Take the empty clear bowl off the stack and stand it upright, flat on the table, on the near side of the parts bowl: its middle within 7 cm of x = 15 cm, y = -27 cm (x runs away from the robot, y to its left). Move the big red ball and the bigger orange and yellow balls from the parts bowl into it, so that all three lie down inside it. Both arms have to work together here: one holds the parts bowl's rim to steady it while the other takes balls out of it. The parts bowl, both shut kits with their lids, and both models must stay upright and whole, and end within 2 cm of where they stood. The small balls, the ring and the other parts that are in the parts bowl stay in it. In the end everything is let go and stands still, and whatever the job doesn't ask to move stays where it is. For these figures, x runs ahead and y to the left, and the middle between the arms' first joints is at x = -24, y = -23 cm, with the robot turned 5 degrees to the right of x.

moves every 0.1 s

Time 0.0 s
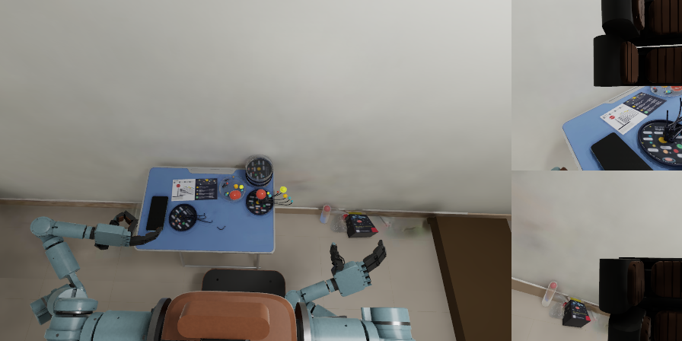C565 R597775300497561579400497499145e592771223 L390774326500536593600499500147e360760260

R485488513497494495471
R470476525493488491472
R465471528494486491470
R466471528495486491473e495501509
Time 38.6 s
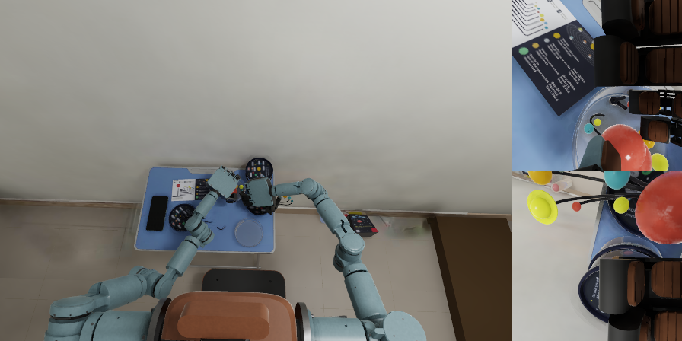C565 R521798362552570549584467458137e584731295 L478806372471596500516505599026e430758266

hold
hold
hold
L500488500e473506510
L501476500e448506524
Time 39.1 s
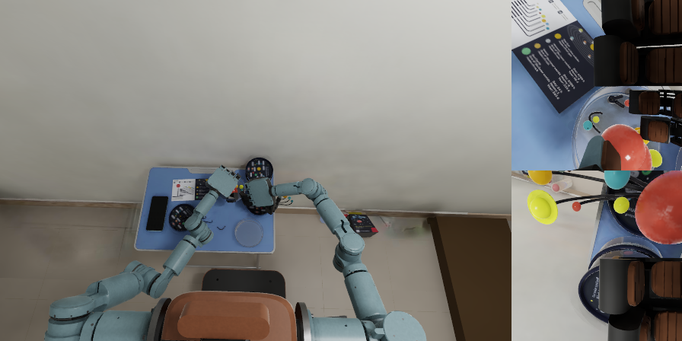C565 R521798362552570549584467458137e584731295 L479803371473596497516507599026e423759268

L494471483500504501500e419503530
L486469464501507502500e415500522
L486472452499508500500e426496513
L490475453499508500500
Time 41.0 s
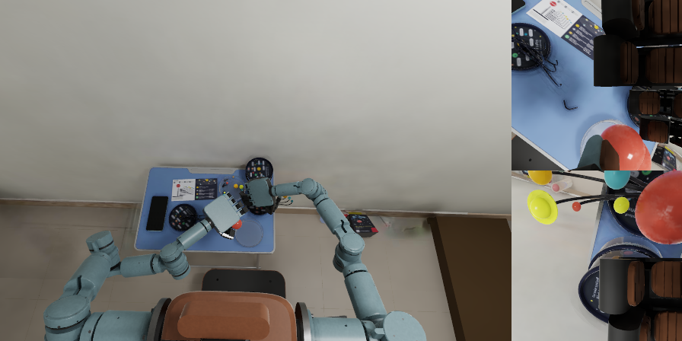C565 R521798362552570549584467458137e584731295 L488772327478597505547506588026e389755279

L527533504500504499500e531530465
L529543502499503499500e537530456
L526550497498501498500e538526451
L520555491497500498500e536520449
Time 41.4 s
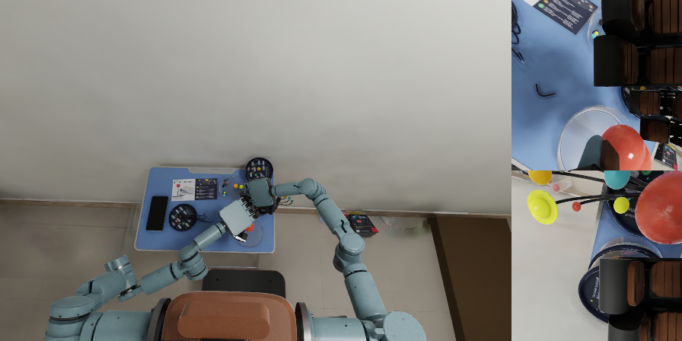C565 R521798362552570549584467458137e584731295 L499790328479597508550504586026e403766262

L515553486496500499500e532512453
L510544485496499499500e526506463
L506527488497499499500e515502477
L502510495e505501492
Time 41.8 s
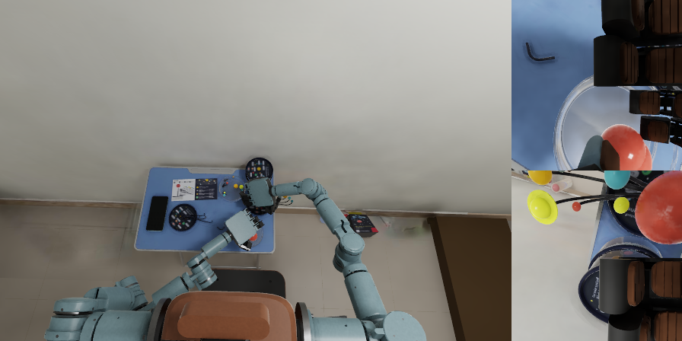C565 R521798362552570549584467458137e584731295 L502806323479598504550507586026e412769248

L501502498
hold
hold
hold
L500499500500500500529
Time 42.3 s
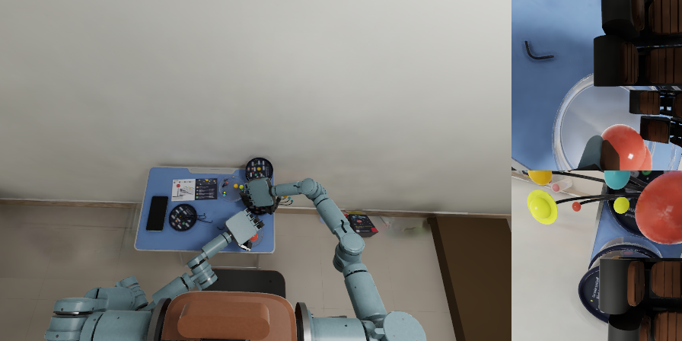C565 R521798362552570549584467458137e584731295 L502806323479598504550507586033e412769247

L500500500500500500529
L500500500500500500511
hold
hold
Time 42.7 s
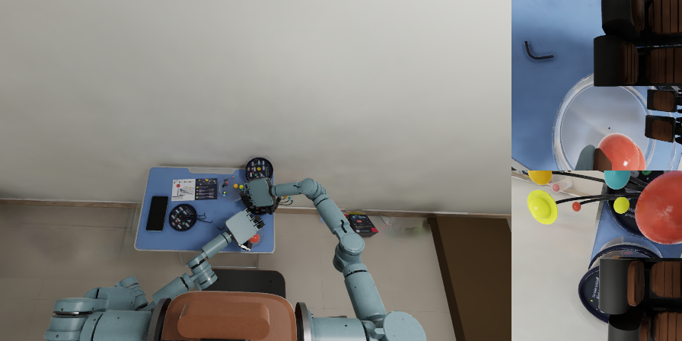C565 R521798362552570549584467458137e584731295 L502806323479598504550507586049e412769248

hold
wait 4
L493484497
L487468494
L477466499500496499500
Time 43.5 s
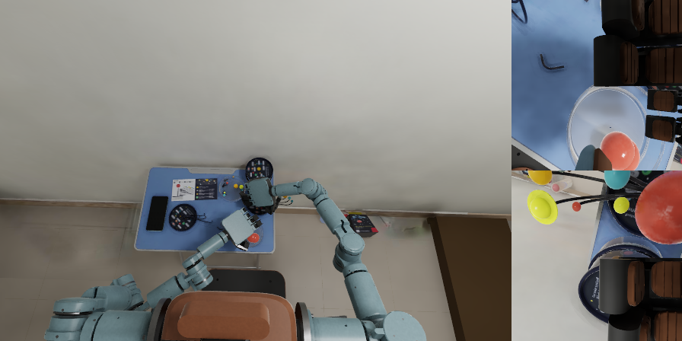C565 R521798362552570549584467458137e584731295 L498797322480598503549507587050e407770249

L468469504500493499500
L466472511499491498500e473499514
L465474517498489498500e473497520
L471477523500489500530
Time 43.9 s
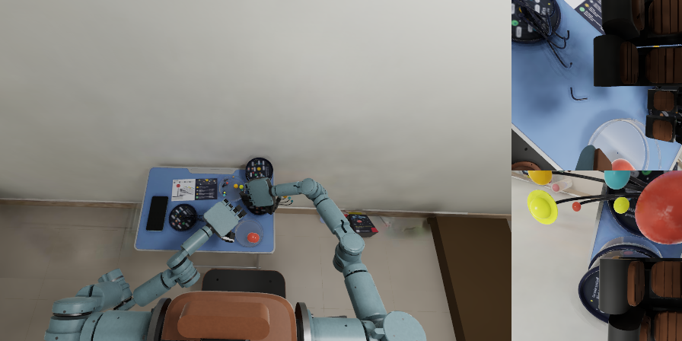C565 R521798362552570549584467458137e584731295 L484786327482598497535509593059e398769254

L477479525499488499530
L481478527498488498538e502494519
L483477529498488497528e503492523
L490486519500493499511
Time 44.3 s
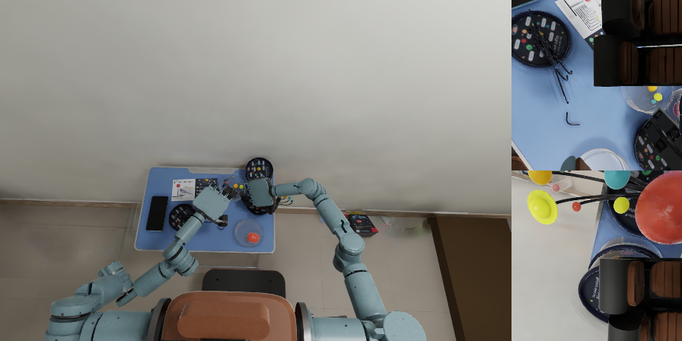C565 R521798362552570549584467458137e584731295 L476777339486599492519511598104e400768260

L498496505
hold
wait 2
L499500501e500500499
L498498506502498499500e501500499
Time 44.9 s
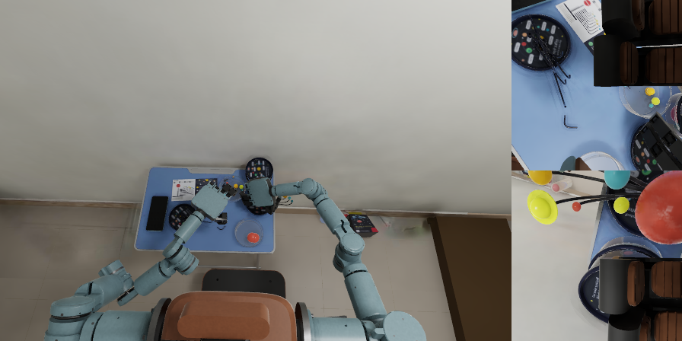C565 R521798362552570549584467458137e584731295 L476776340486599492518510598104e400767261

L496496513503495498500e503500499
L493495518503493498500e507500499
L492493522504492497500e509500499
L490493524505491497500e510500499
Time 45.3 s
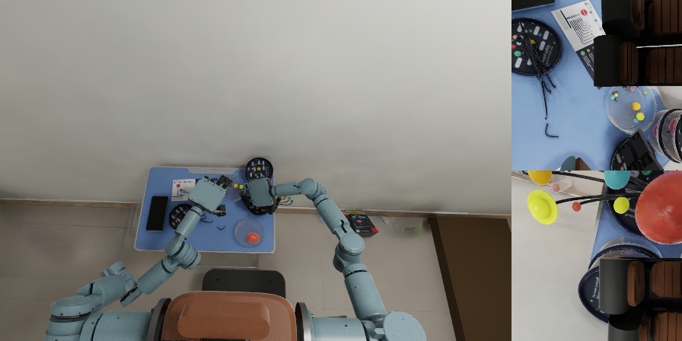C565 R521798362552570549584467458137e584731295 L473773348492600497507504600105e403767260

L489493526505490497500e511500499
L489493527505490497500e512499499
L489496526505491498500e513499498
L491499523505493499500e514499498
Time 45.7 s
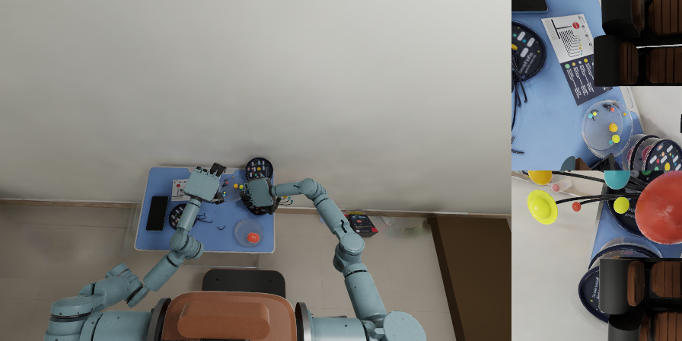C565 R521798362552570549584467458137e584731295 L469771360497600504493496600105e409767260

L493503521504494499500e514499497
L495507519503495500500e514498498
L498512516502496501500e514498498
L502517512e515498498
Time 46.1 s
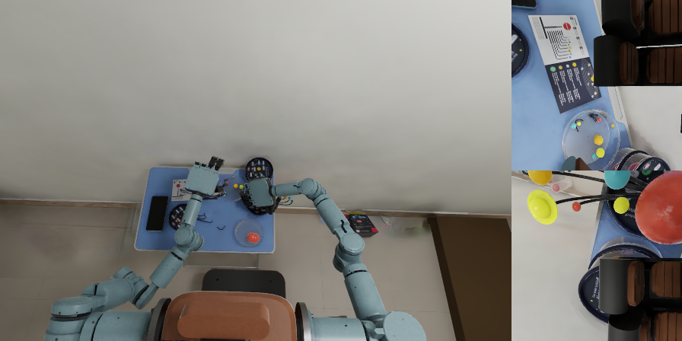C565 R521798362552570549584467458137e584731295 L468774368498600508486492599105e415766259

L506522508498500502500e514497498
L507527505496501503500e514497499
L510530501495502502500e513497499
L511533498494503502500e512497498
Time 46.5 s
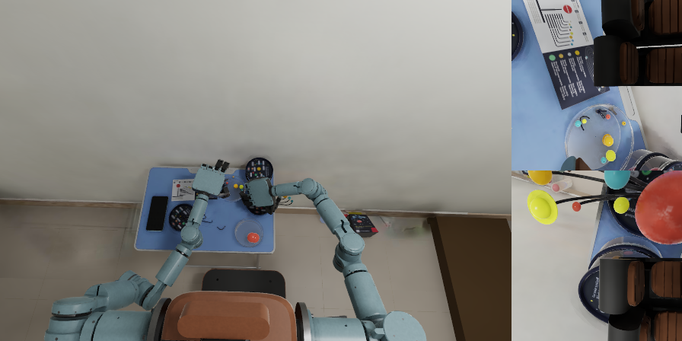C565 R521798362552570549584467458137e584731295 L473786369495600502489497599106e420765258

L511534495492503502500e511497499
L511533492492503501500e510497499
L513530490492504500500e509498498
L508529490493503502500e508498499
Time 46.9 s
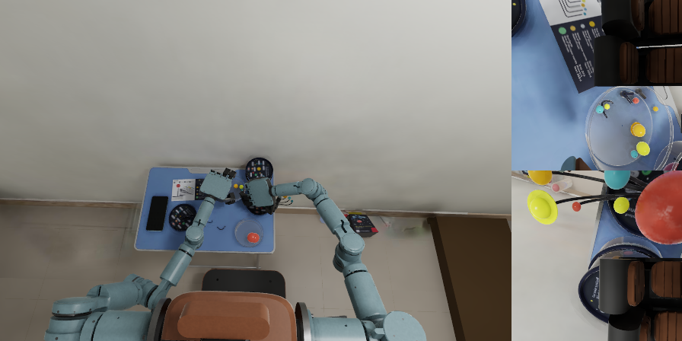C565 R521798362552570549584467458137e584731295 L478800365493599491494509599106e425764258

L508523490494502500500e506498499
L505517492495502501500e504499499
L504509495e502499500
L501503499e501500500
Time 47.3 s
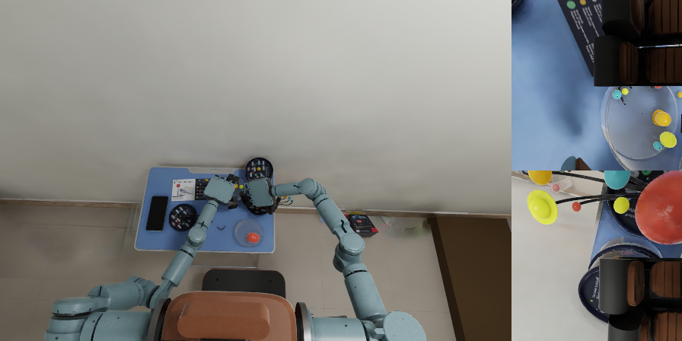C565 R521798362552570549584467458137e584731295 L481806362493599485496515599106e426763257

hold
hold
hold
hold
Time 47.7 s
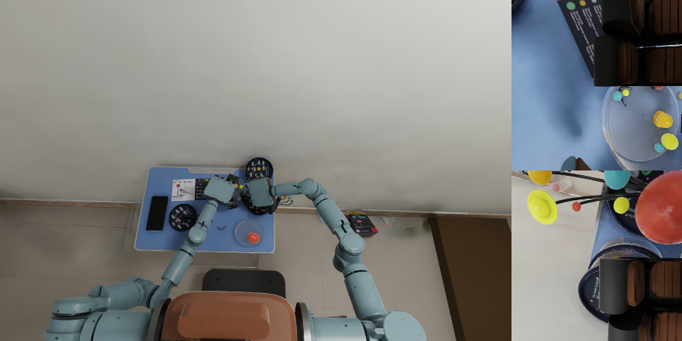C565 R521798362552570549584467458137e584731295 L480806362492599485496515599106e426763258

hold
hold
L500505503
L501510506501500500500
L500506505
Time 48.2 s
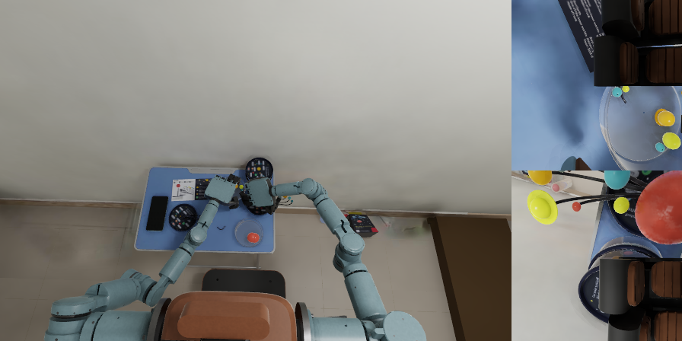C565 R521798362552570549584467458137e584731295 L481809363493599485497515599106e422763261

L498505502
L499507499
L497503496499501501500
L496499494498502500500
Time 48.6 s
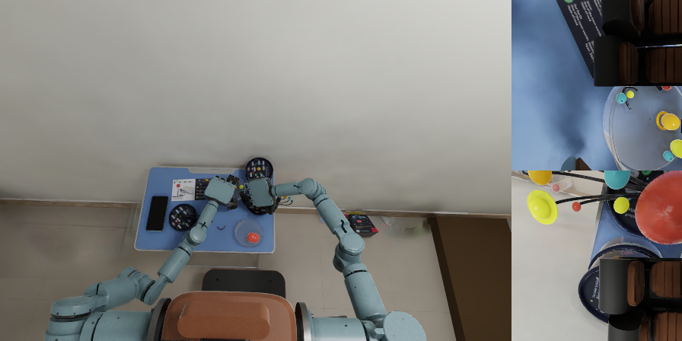C565 R521798362552570549584467458137e584731295 L480810362492599485498515599106e421764261

L496498492497501499500
L497499496
L499500496
L497499495499501500500
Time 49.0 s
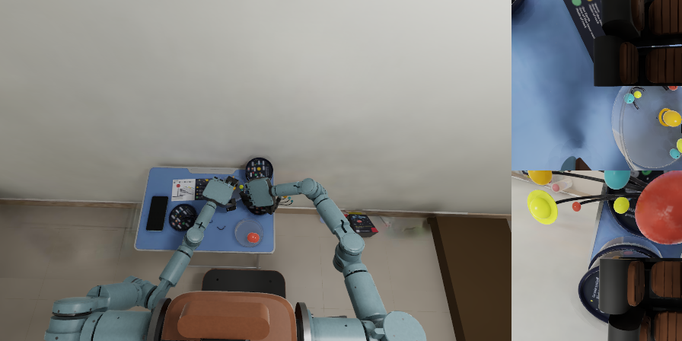C565 R521798362552570549584467458137e584731295 L478809360492598483499517599106e425764257

L497500494498501499500
L498500495498501499500
L498499496
L498499496498500500500
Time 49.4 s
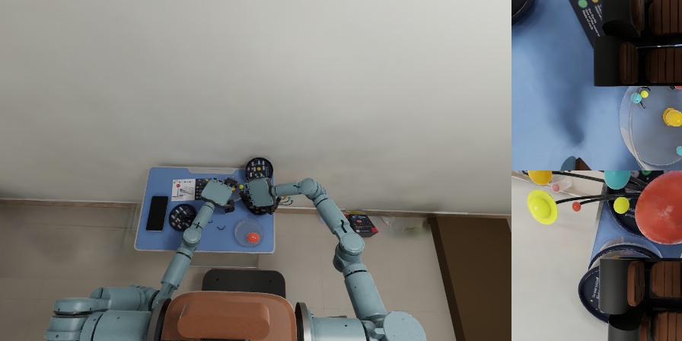C565 R521798362552570549584467458137e584731295 L477809358492598481500519598107e429764253

L498500496
L498500497
L498500497499501500500
L499500498
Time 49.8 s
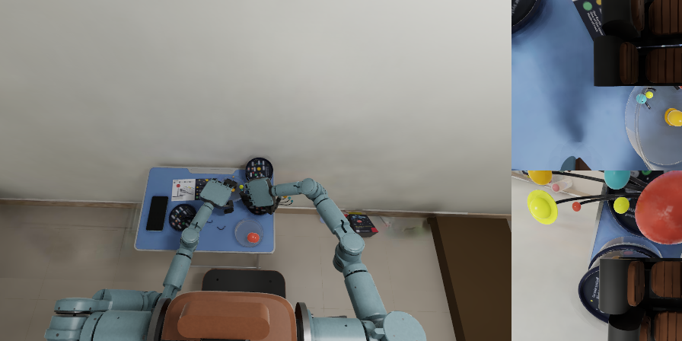C565 R521798362552570549584467458137e584731295 L477809357491597479501521598107e432762251

L499499498
L498499498499500500500
L499500498
L499500498e497502499
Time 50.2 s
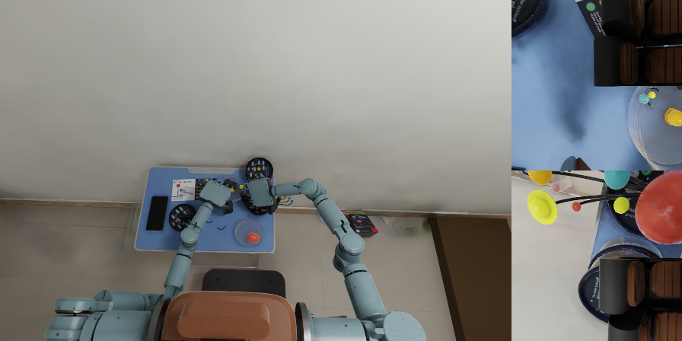C565 R521798362552570549584467458137e584731295 L476808356492597478501522598107e434762250

L499500498499501500500e496502499
L498500498
L498500498
hold
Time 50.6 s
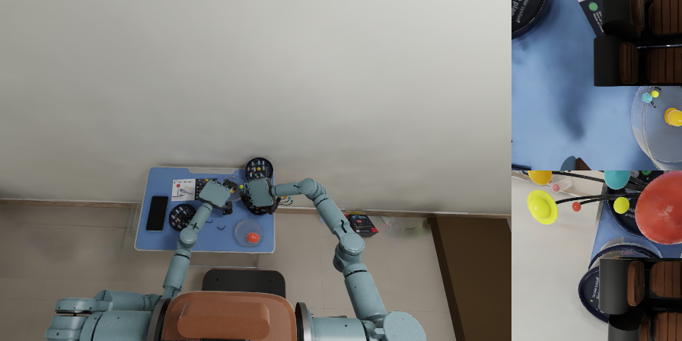C565 R521798362552570549584467458137e584731295 L476808355492597477502523597107e433762250

L499500499
L499500498499501500500
L499500498
L498499498
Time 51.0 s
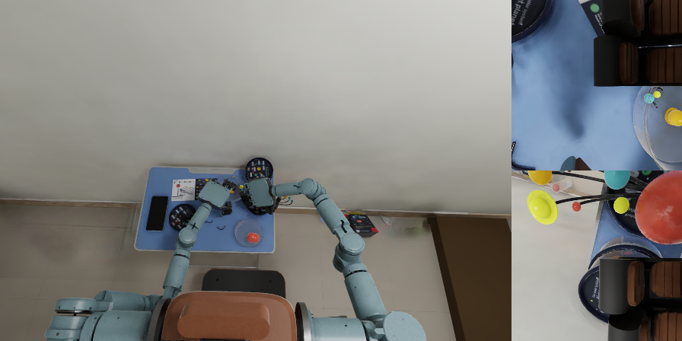C565 R521798362552570549584467458137e584731295 L475808355491597477503523597107e434762249

L499500499
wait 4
L499500499
L499500498
L500500497
